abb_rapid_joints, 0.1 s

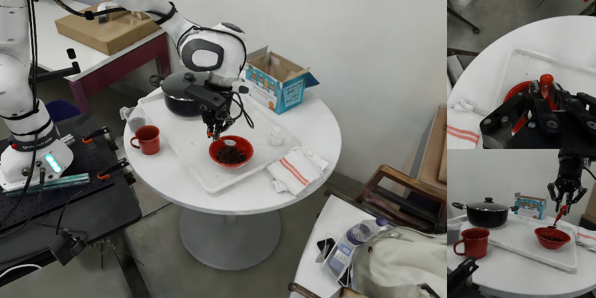R joints -13 22 -11 -118 -7 129 -36, 481 -244 180, -25 -6 -97, -31 95 2, 17. Camera 105 -928 855, 38 62 -69, 85 -52 0
MoveAbsJ [-13.1,21.7,-11.2,-118.1,-7.4,128.7,-36.3], vmax, fine, tool0;
g_MoveTo 16.8;

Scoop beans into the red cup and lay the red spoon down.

MoveAbsJ [-9.2,30.5,-12.7,-105.5,-13.2,114.1,-30.3], vmax, fine, tool0;
g_MoveTo 0.0;
